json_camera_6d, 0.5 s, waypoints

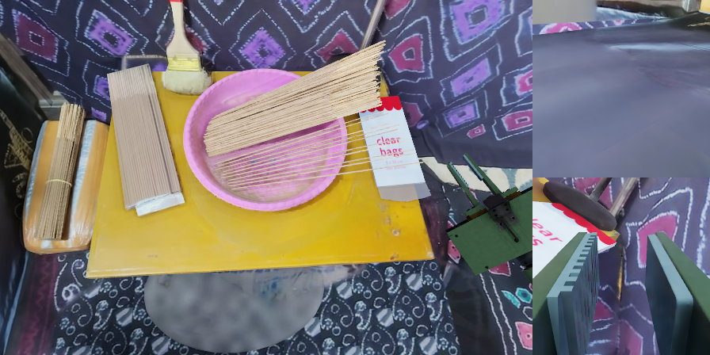R 315 -18 542, -41 -83 38, 78 -54 -32, 20. L -491 -79 227, -8 -46 88, 3 89 46, 86. Camera 782, 2 -41 -91
{"right": {"position": [0.315, -0.018, 0.542], "rotation": [-0.475, -0.167, -0.864, 0.779, -0.537, -0.324], "gripper": 0.020}, "left": {"position": [-0.491, -0.079, 0.227], "rotation": [0.996, -0.067, 0.058, 0.033, 0.885, 0.464], "gripper": 0.086}}

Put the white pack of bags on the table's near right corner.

{"right": {"position": [0.325, -0.011, 0.549], "rotation": [-0.577, 0.227, -0.785, 0.520, -0.639, -0.567], "gripper": 0.029}, "left": {"position": [-0.491, -0.079, 0.227], "rotation": [0.996, -0.067, 0.057, 0.033, 0.885, 0.464], "gripper": 0.086}}
